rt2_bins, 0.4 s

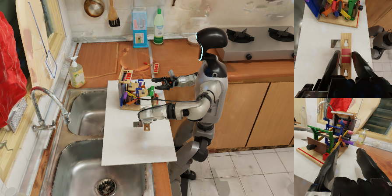R 281 -109 63, 89 45 10, 42 -89 19, 44. L 282 205 95, 10 -61 -78, -98 -21 4, 27. Camera 143 1033 919, 12 -76 -64, -99 -16 0

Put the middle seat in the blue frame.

0 128 128 128 128 128 128 101 135 87 149 121 130 109 255
